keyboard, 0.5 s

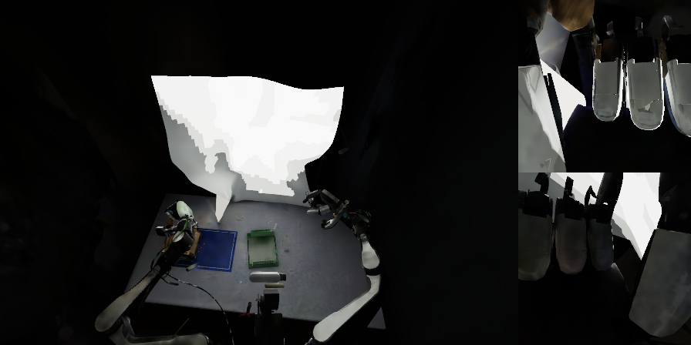R 232 940 579, -91 -35 -24, 25 -1 -97, 40, tips 43 105 70, 46 39 77, 26 76 6, 41 75 -7, 54 72 -21. L -397 949 493, -33 94 2, 4 0 100, 18, tips 43 -93 68, 44 -48 68, 25 -71 7, 30 -78 -18, 50 -69 -22. Camera 1209, 0 77 64, 100 -1 0

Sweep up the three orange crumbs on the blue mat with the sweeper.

R> z5 L> d2 f2 w1 x18
